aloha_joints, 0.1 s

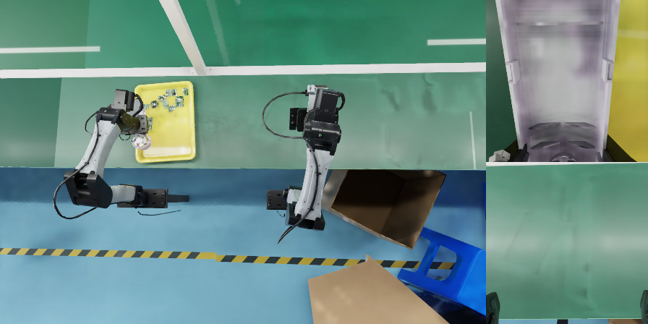R joints -9 76 95 -84 -5 -8, 270 -339 292, 45 1 -89, 0 -100 -1, 95. L joints -6 87 64 -62 -2 -11, 276 287 97, 9 2 -100, 9 -100 -1, 40. Camera 4 -188 1258, 12 6 -99, 1 -100 -6
[-0.099, 1.514, 1.118, -1.083, -0.030, -0.184, 0.41, -0.161, 1.321, 1.664, -1.458, -0.084, -0.145, 0.97]

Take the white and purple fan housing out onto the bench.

[0.226, 1.492, 1.084, -1.068, 0.018, 0.232, 0.00, 0.080, 1.353, 1.575, -1.385, -0.041, 0.089, 0.87]
